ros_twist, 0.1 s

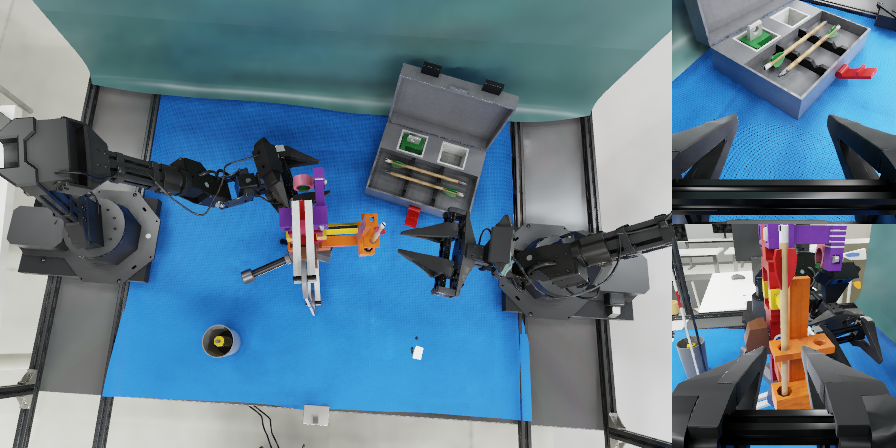R -13 -136 253, 12 99 6, 99 -12 -1, 25. L 142 29 120, 35 -88 -32, -92 -39 8, 66. Camera -195 -21 1047, 25 1 -97, 8 -100 1

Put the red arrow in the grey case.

right_twist: {linear: {x: 0.000, y: 0.044, z: 0.008}, angular: {x: 0.00, y: 0.00, z: 0.00}}
right_gripper: {position: 0.024}
left_twist: {linear: {x: 0.000, y: 0.000, z: 0.000}, angular: {x: 0.00, y: 0.00, z: 0.00}}
left_gripper: {position: 0.066}
